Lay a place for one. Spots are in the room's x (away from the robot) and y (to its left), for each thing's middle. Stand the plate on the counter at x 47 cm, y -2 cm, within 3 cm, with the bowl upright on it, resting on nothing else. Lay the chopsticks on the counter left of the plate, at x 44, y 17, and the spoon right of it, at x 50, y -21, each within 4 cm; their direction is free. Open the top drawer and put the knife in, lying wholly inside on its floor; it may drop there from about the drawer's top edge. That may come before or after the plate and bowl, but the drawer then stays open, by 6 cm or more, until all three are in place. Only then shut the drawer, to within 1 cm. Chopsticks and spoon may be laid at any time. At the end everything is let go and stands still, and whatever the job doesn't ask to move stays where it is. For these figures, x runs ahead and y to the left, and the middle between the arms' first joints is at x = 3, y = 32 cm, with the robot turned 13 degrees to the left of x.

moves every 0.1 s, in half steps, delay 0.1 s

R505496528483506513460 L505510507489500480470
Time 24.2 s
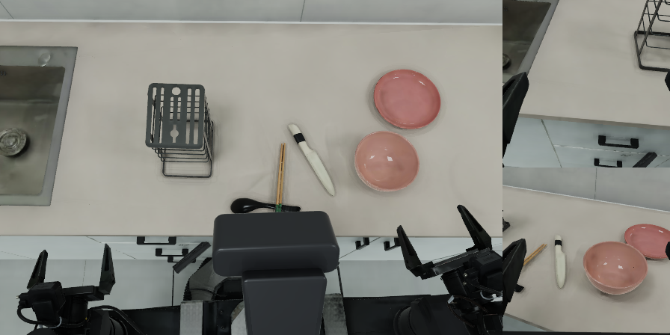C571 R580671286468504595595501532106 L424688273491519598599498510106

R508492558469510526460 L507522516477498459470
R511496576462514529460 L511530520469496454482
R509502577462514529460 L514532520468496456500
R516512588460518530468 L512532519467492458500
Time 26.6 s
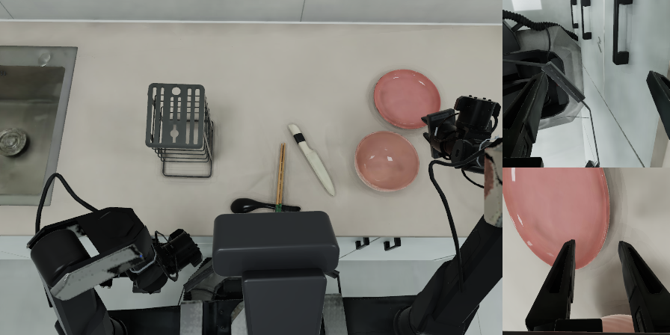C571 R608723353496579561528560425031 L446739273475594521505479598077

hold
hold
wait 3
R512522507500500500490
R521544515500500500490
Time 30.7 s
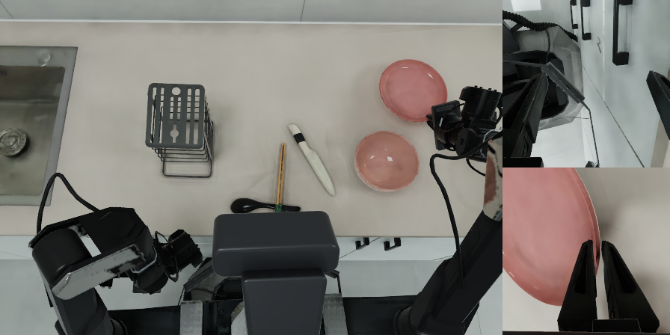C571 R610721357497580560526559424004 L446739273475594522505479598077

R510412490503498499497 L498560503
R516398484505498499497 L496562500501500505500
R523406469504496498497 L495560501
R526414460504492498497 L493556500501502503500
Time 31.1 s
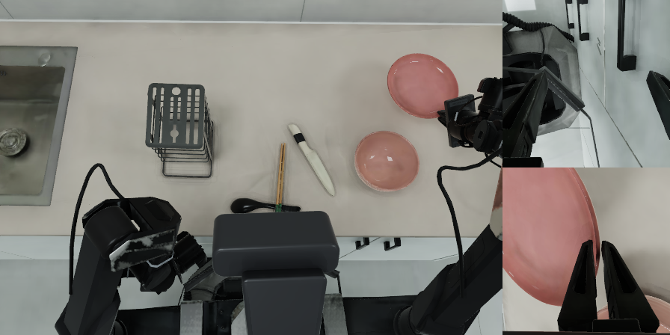C571 R612705352495580560529559424004 L447752274475594524506476597077

R532432449503494499497 L492552502
R535446444503494499497 L492550502500500500500
R536468438500494500497 L492538502
R535482435500496500497 L494526499
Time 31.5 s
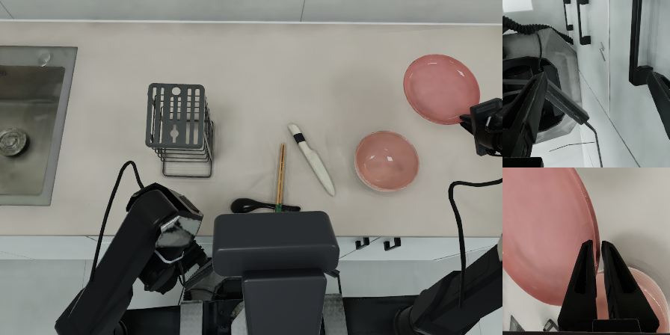C571 R617696343491579561534560427004 L447760275475593526506475597077

R536504433498498499497 L497512498
R534520434497496501497 L498504499
R531540439496496502497
R529554443496496502497
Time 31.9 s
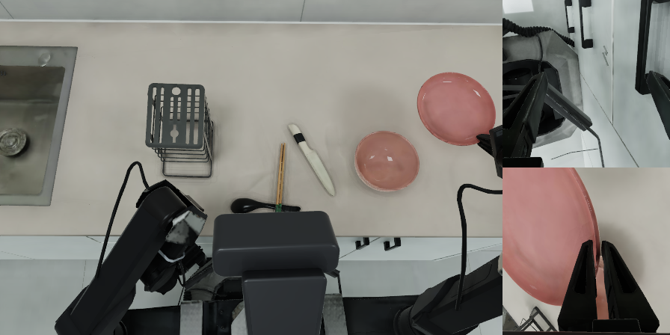C571 R624697330488579560539560430004 L446762275475593525506475597077

R525574450499494502497
R522590455498494503497
R515606462495494504497
R510610471494492503497
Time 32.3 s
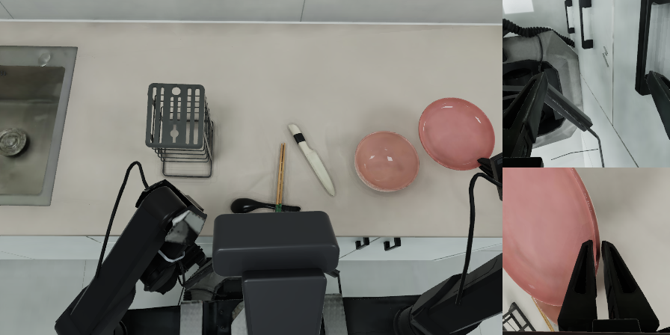C571 R628711322486578561544560433004 L446762275475593525506475597077

R502600480495492504497
R500590488494494506497
R496572491494498506497
R497558494
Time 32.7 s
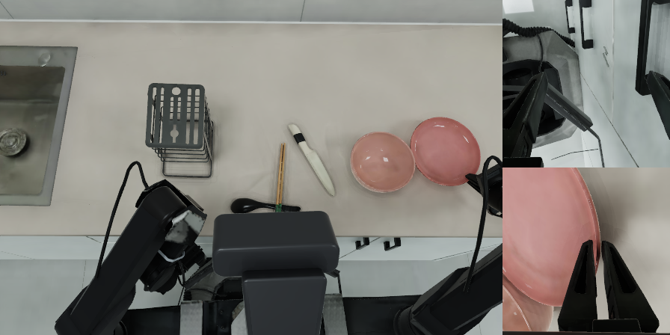C571 R629727320482579559546559434004 L446762275475593525506476597077

R496538495
R495526497
R495516497
R497510498
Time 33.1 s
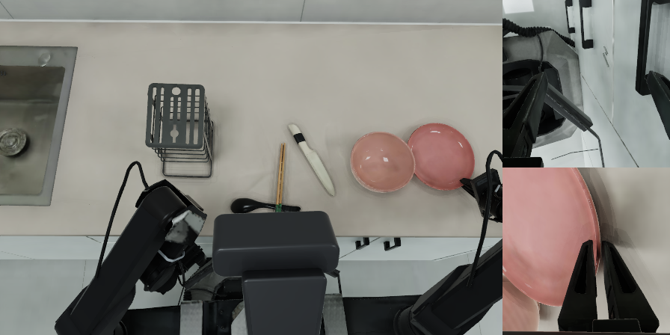C571 R630731320482579559546560435004 L446762275475593525506476597077

R495510497
R495510497
R495508497
R496508495
R495508497
R497508498
R497508498
R495508497
R495508497
R495508497
R496508495
R496510495496500502514 L499510509502500497500
R495512497496500502512 L498520520504500493500
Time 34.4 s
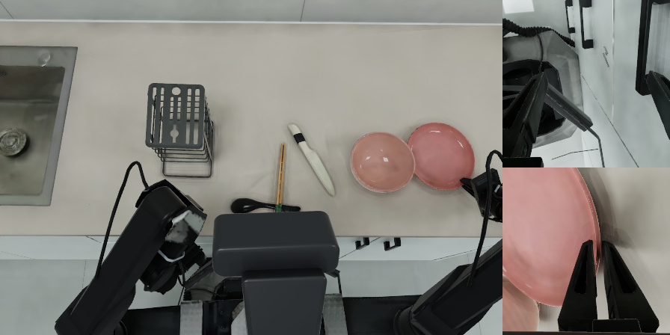C571 R630731320482578559547560435006 L446763276476594526507475597077

R497504494496500502516 L494526522503498495500
R498496487496500502507 L493526519501498494500
R500470477496500500524 L496532514
R503444467495498497521 L493536508
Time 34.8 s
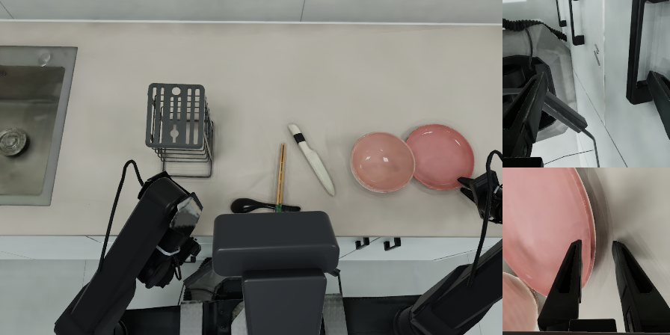C571 R629731318481580557546559434025 L446767280480594528505473596077

R506448478498498496512 L496528500
R482456492495496493500 L498512496500500504493
R454462496488490489500 L498502492500500507493
R446462501488488489500 L499500490500500507500
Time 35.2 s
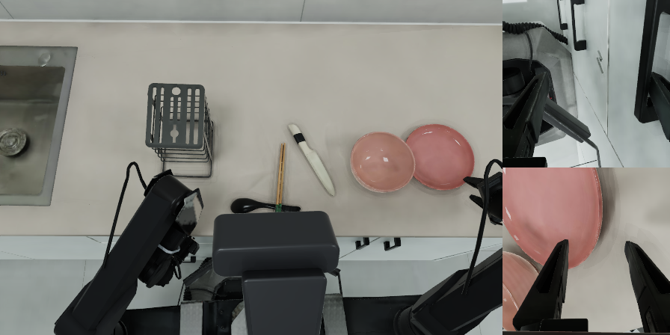C571 R625722314483584552551553432041 L445771280478593528505472596071

R442462504490488490500 L494500483498502508483
R436468502486486487500 L492498474497502510483
R426466503485484486500 L489498463491502511490
R450474506492488491500 L488500465490504510500
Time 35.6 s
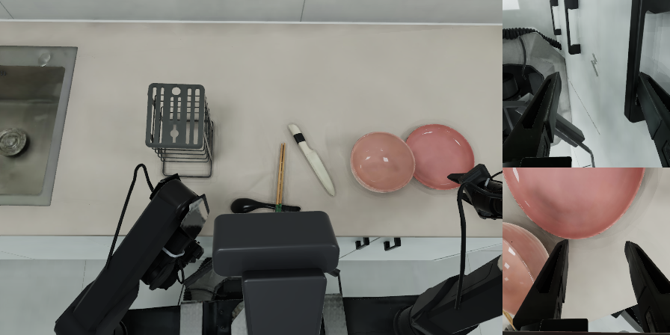C571 R614716314487589543561542432041 L445770279475592530505470595056

R450478506493488492500 L485500459492502514481
R441482503485490489500 L481498450494500518481
R424478504484484488500 L475498435489504523488
R428488509486484487500 L476498446484506519500
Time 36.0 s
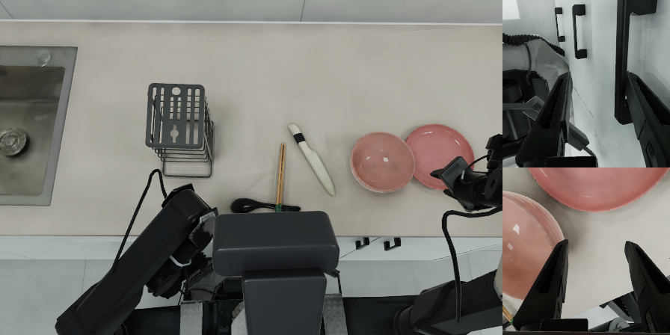C571 R603712315491593535568531434041 L445769273469590530505470595038

R434502510488484489500 L478494471487506514500
R458508505491488495500 L487468495495502504500
R483508502494494499500 L496446507
R498504499 L501428510
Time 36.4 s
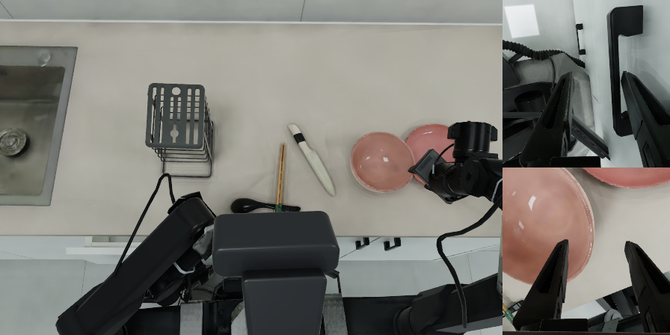C571 R595711316492595531574526438041 L441766269464590526510476597037

L502424508
L504452505
R498504499 L508452507503500495500
R500504500 L504440505
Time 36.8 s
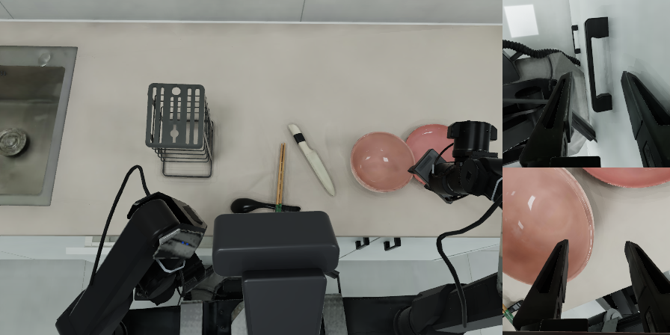C571 R595711316493595530574525438041 L440753270463590525510477597037

L507422508503500495500
L509430508503500495500
L509440508505500496500
L508458507
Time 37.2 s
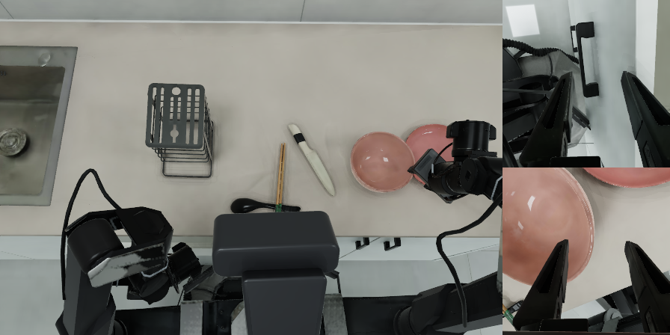C571 R594711316493595530574525438041 L440740270464590525509476597037

L508480518
L505496528504500498500
L502502529
L500502523504500500500
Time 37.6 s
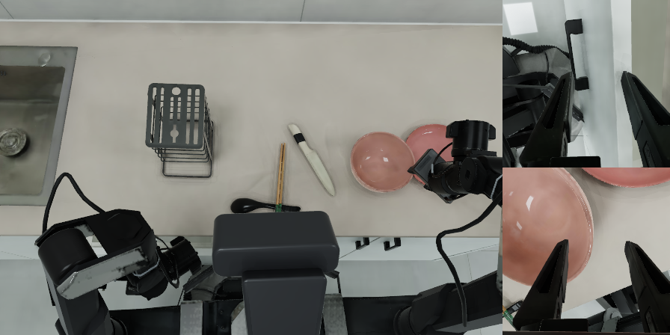C571 R595712316493595529574525437041 L441738274466590526510475596037

L501500522
L501502519504500500500
L501502519
L502502517
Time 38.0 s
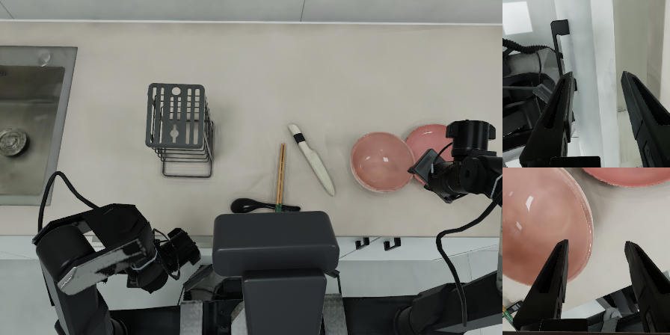C571 R595712316493595529574525437041 L441738277466590529510473596037

L501502514
L501500510
L500500504
hold
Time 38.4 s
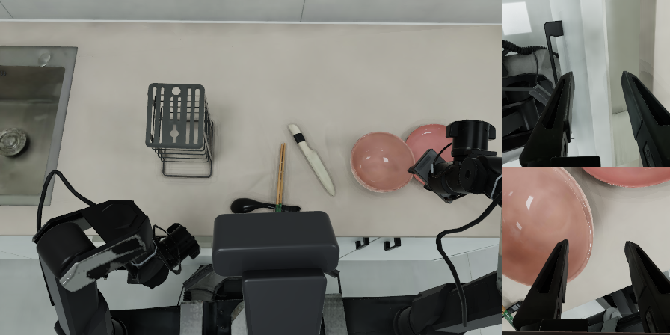C571 R595712316493595529574524437041 L441738278466590529510473596037

hold
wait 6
R489528503500500500489
R481556505500500500489
R480554498497500501493
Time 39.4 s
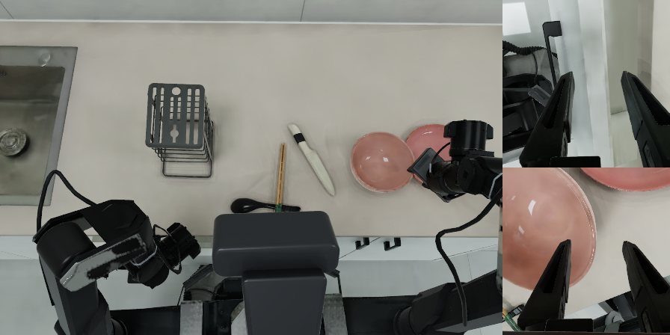C571 R594714317493595531574525437034 L441738279466589529510473596037

R490546497
R494538506
R496528502499500502469
R498514496497498501469
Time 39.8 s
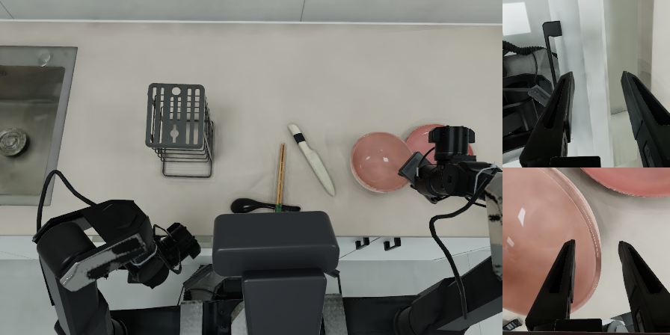C571 R592722318493595530574525437024 L441738279466589529510473596037

R499504497500500500483
R499500497500500500495
R498500499500500500494
R499500497500500500494
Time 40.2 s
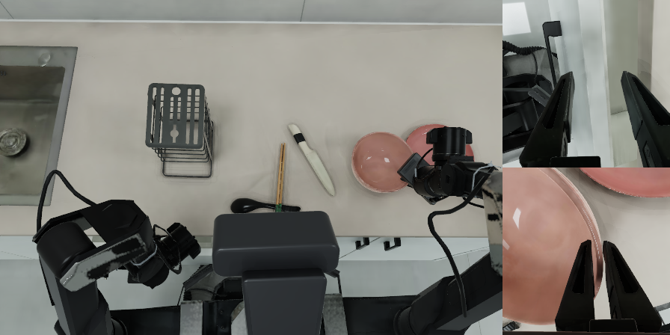C571 R592723318493595529574524437006 L441738279466589529510473596037

R498484499
R498468499
R499442502
R499422509
R498444511506500501494
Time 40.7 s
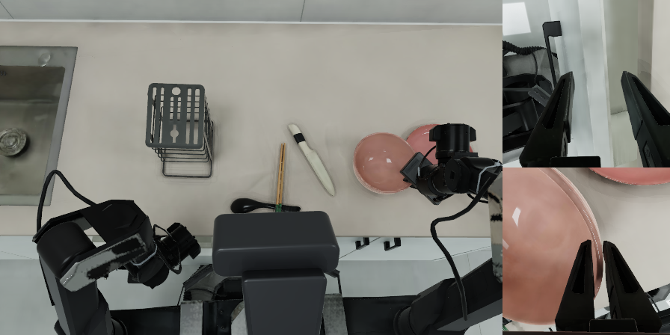C571 R592718317493596526574522436006 L441738279466589529510473596037

R499472509506500501494
R499492502
hold
hold
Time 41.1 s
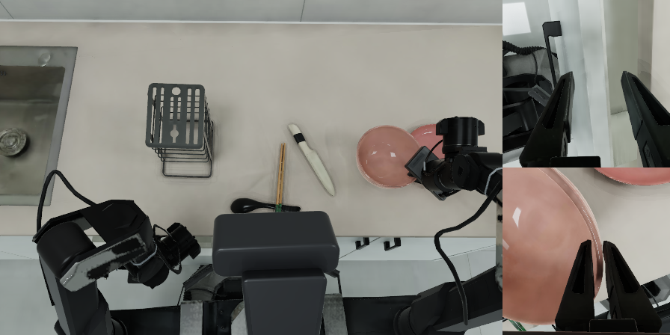C571 R592713318494596528574523437006 L441738279466589529510473596037

hold
R530498504502514501494 L500508500
R560496505502526501494 L502514501503500499500
R555496504501524498494 L498512499
R554498506501524498494 L492526498
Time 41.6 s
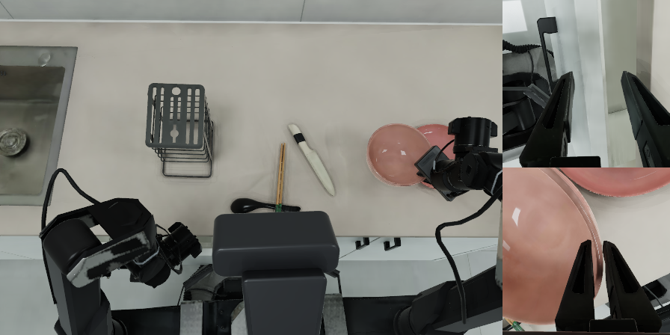C571 R598712318496596529567524430006 L442740280467589530510471595037

R564500505500530500494 L490542501
R561502503500528500494 L488540497
R561506506500528500494 L490520485492498502500
R568508507501530503494 L495506476488496500500
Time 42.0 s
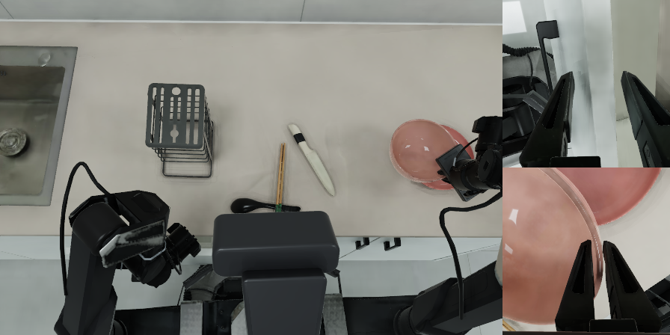C571 R609712318502596529554523419006 L441746280466589530510471595037

R561508506502526501494 L498500480490496501500
R555518504500526500494 L503498460482494499500
R553530505500530500494 L502496432471492495500
R536540505500520500494 L502496409461494496500
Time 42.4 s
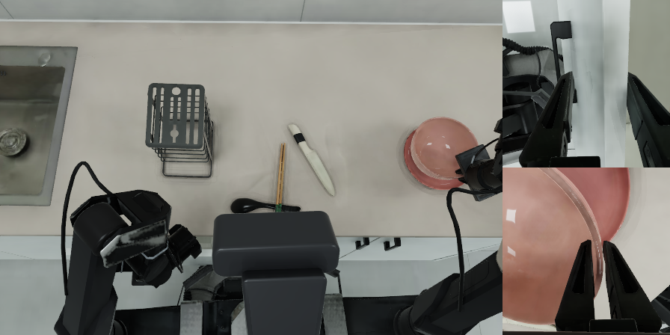C571 R621715320508595529535525410006 L441746275465592520503479598037

R514546499500506500494 L500496408463494497500
R501540494 L501496427472496500500
R499524495 L497492461486498501500
R499510497 L496488484495502501500
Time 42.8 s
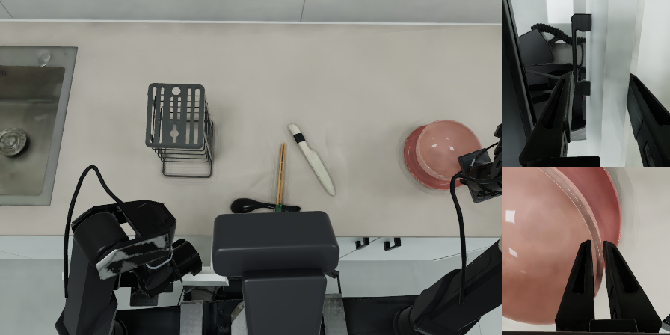C571 R623721320509595529533525409006 L441746262467594503499497600037

L495476497
L495468501
L496468502503500499500
L499474502
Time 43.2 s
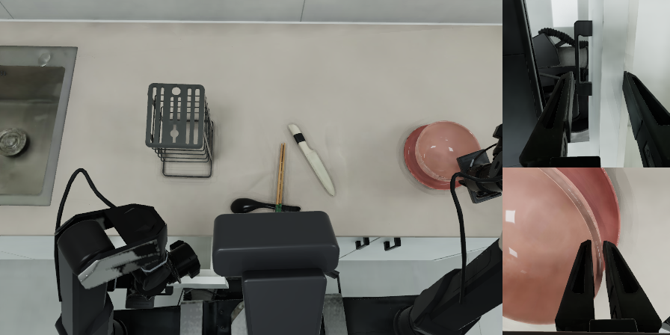C571 R623722320509595529533525409006 L440741261465594502500498600037

L501478503
L500482504
L500482504503502499500
L498482503
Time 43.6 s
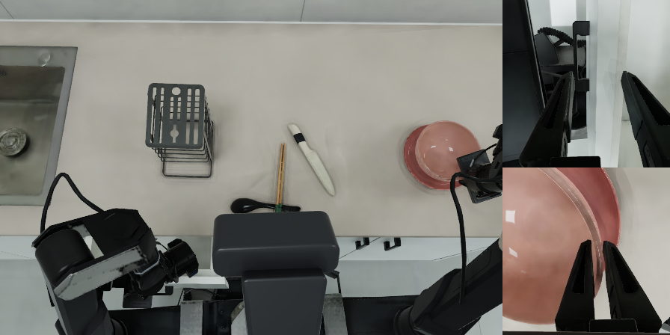C571 R623722320509595529533525409006 L440738261466594503500497600037

L499482502
L501488503
L502494501
hold
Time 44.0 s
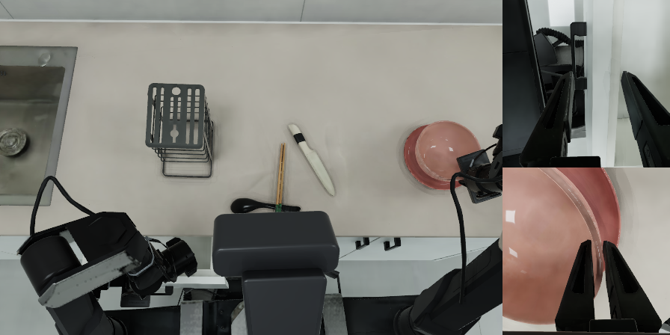C571 R623722320509595529533525409006 L440735262466594504501496600037

hold
hold
R500502500500500500526 L474492513503500479500
R502504501500500500526 L451488529505500456500
R500502500500500500520 L432482534511490446500
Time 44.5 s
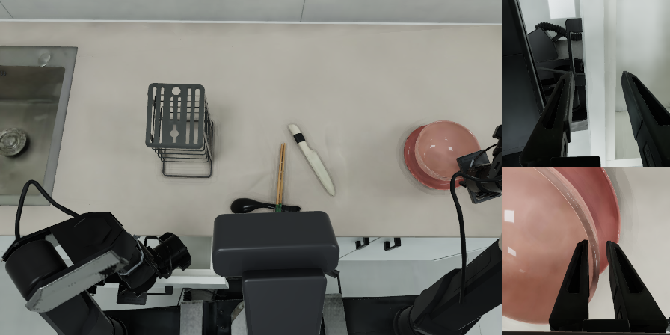C571 R623722320509595529533525409028 L437734265479598504506497600037

L429484535512488444500
R491468492500498500500 L420486530516486440519
R481432484501494498500 L411486527519484435519
R454434492504484493511 L401490512527482430512
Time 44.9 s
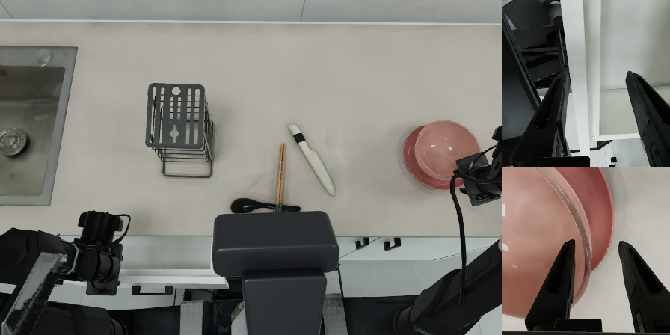C571 R621719316507596526533522408031 L429733268506600504504496600054

R429456503506476490511 L391492501535478423500
R395482497502466492506 L384498486543472418500
R374494489500462493500 L377502473549466415500
R365494489501458491500 L375510448556458415500
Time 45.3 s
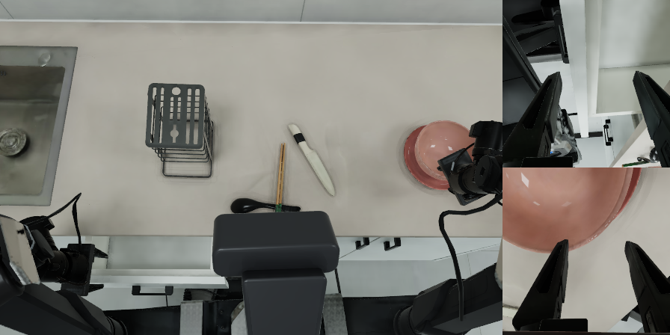C571 R604713316509595529551521416041 L419733267534594506501493600056

R363496492502456489500 L379516425561452415500
R363500492502456489500 L403534397562448429500
R363504492501456491500 L428550373558446444500
R363506490499456490500 L460568398548454461500
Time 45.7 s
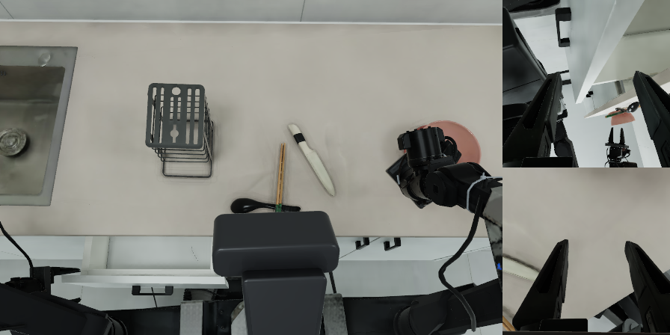C571 R579713314508594533573517434041 L405737256560574531482475595056

R362508494499458490500 L486582432535464476500
R361508493499458490500 L503582474517476487500
R362512494499458490500 L507572500507492495500
R362514494499458490500 L504564505504494500500
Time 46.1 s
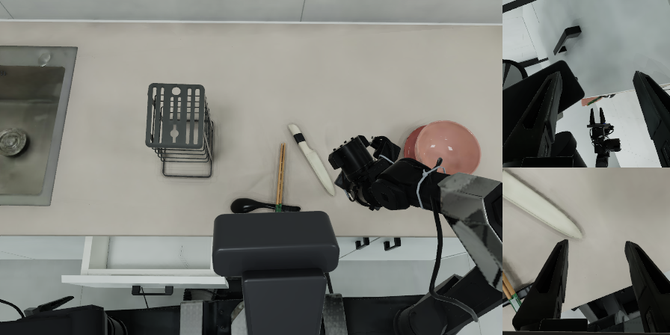C571 R554714312505594534589511456041 L404751247560561552463463585056

R362516494499460490500 L504558505504496500500
R367518494500460488500 L505540503
R370520496500462488500 L502528501503498499500
R398520496498470492500 L501514503
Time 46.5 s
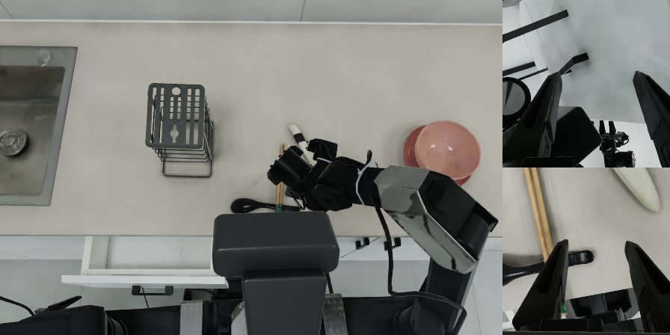C571 R529717311504594534598503480041 L404759248559559554461462584056

R424520500499478495500 L499506502
R458516501500488496500
R475512504501492498500
R489506503
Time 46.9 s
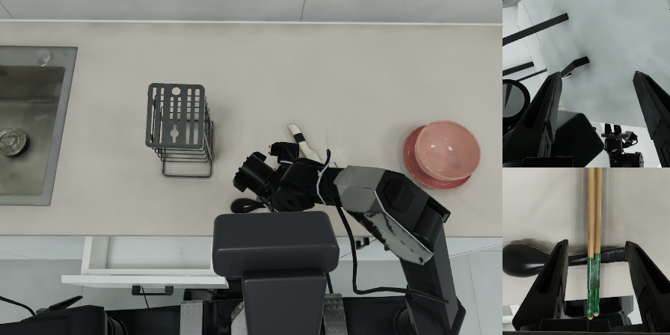C571 R520720311503594534599500489041 L404760248559559555461461584056

R494502503
R495498501
R496498502
R496498502
R496498502
R496498502
R496498502
R496498502
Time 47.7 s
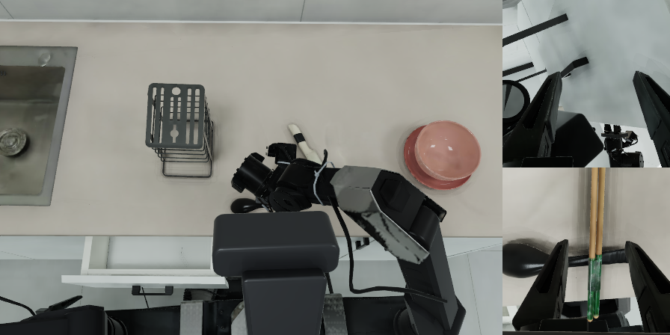C571 R519721311503594534600500491041 L404760248559559555461461583056

hold
hold
hold
R503530506500502500487
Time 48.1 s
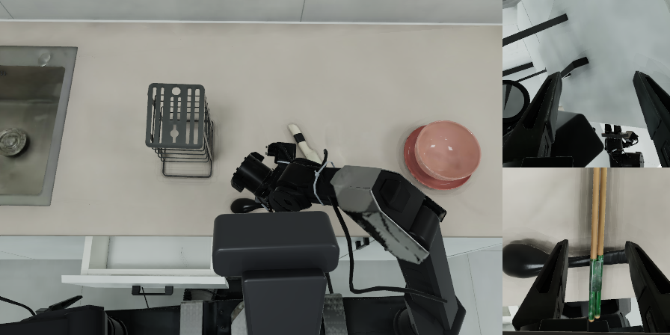C571 R519721311503594534600500491041 L404760248559559555461461583056

R508558514500502500486
R514554508499502497492
R514544508
R506536510
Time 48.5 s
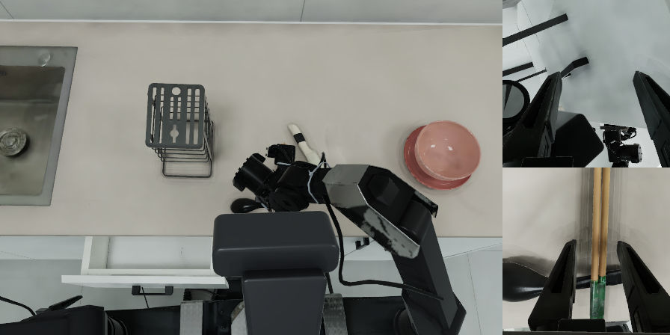C571 R519728313503594535600500490028 L404760248559559555461461583056

R505524507498502499471
R507516500497500498471
R504506498498500499485
R504504498498500499489
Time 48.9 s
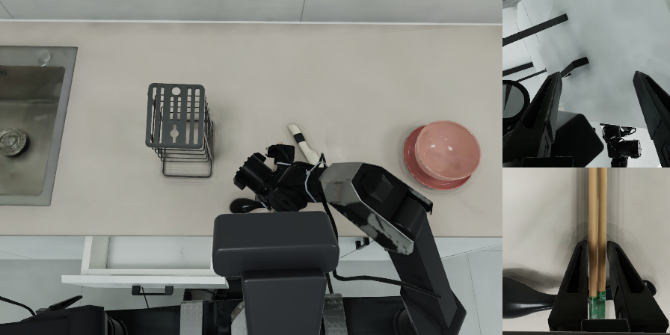C571 R520731315503593535600501490012 L404760248559559555461461583056

R504504498498500499489
R504504498498500499489
R504488498
R504472498
R503446499
R498424503
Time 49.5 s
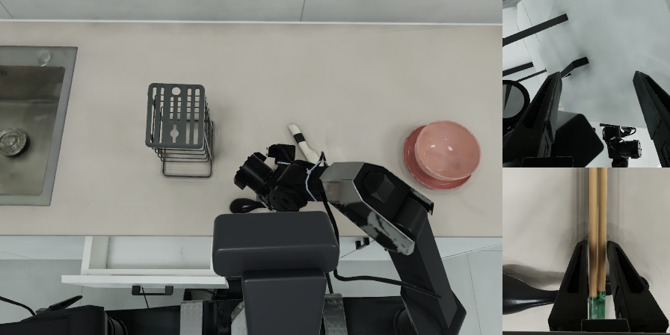C571 R521729314505594534600498491012 L404760248559559555461461583056

R495444501
R495474501
R498496499
R501500498
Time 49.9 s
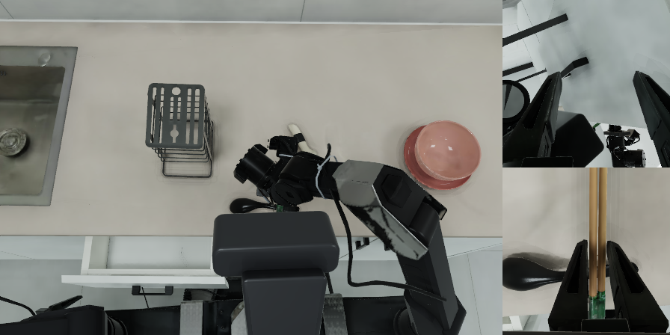C571 R520721315503594535600500491012 L404760248559559555461461583056

hold
R531500511
R562502525
R601502540502498501490
R618502548506492501490
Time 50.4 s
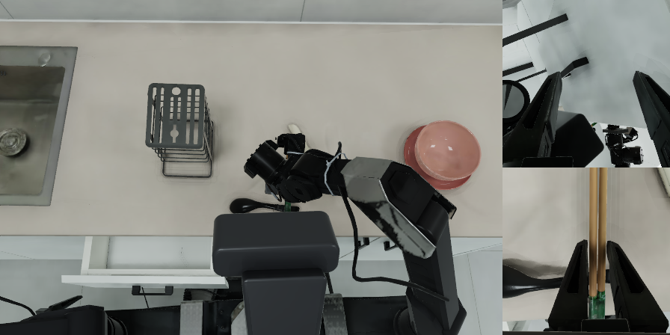C571 R527722318503594534600499493012 L404760248559559555461461583056

R627504548509488501490
R626506546509484501490
R623512544509484501490
R621516543509486501490
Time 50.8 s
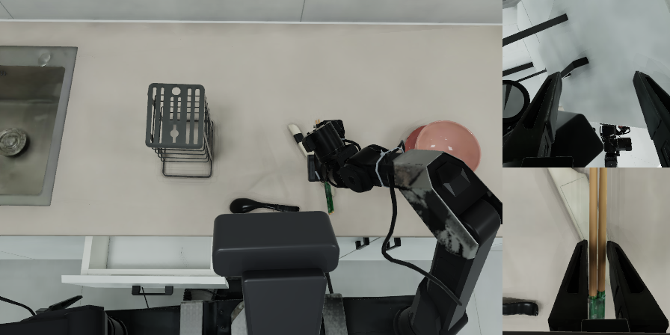C571 R551724329497592540600500509012 L404760248559559555461461583056

R597524533506488501490
R574530524506492501490
R539536509
R517542498
